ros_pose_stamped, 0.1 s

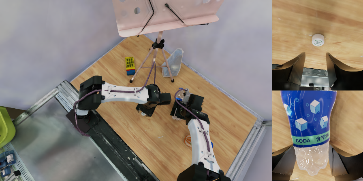R 409 -125 22, 29 20 -94, 47 -88 -4, 60. L 259 36 52, -1 1 -100, 24 -97 -1, 46. Camera 151 -2 750, 24 23 -94, 69 -73 0
right_pose: {position: {x: 0.4085, y: -0.1245, z: 0.0221}, orientation: {x: -0.955, y: -0.236, z: -0.168, w: 0.065}}
right_gripper: {position: 0.0600}
left_pose: {position: {x: 0.2591, y: 0.0363, z: 0.0522}, orientation: {x: -0.992, y: -0.122, z: 0.005, w: 0.005}}
left_gripper: {position: 0.0457}

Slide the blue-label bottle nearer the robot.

right_pose: {position: {x: 0.3707, y: -0.1279, z: 0.0279}, orientation: {x: -0.948, y: -0.242, z: -0.205, w: 0.007}}
right_gripper: {position: 0.0202}
left_pose: {position: {x: 0.2592, y: 0.0362, z: 0.0524}, orientation: {x: -0.992, y: -0.122, z: 0.005, w: 0.004}}
left_gripper: {position: 0.0469}
